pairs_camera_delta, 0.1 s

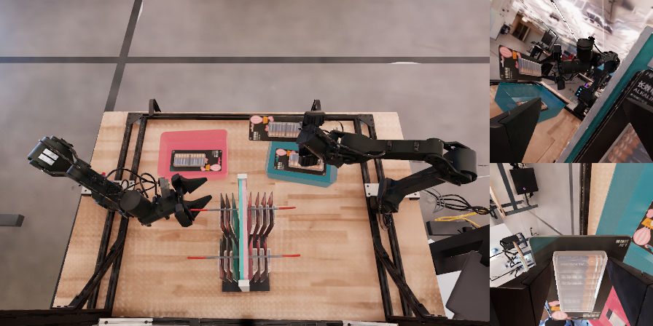R 186 -105 983, -29 -44 85, -3 89 45, 50. L -113 74 843, 91 -41 2, 25 52 -81, 79. Camera 1026, -1 -42 -91

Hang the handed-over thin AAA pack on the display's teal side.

R: position x=-7 y=-4 z=-3 rotation rx=+3.1 ry=-0.1 rz=-0.2 grip=-42 | L: position x=+3 y=-12 z=+6 rotation rx=-2.9 ry=-0.8 rz=-2.6 grip=+1
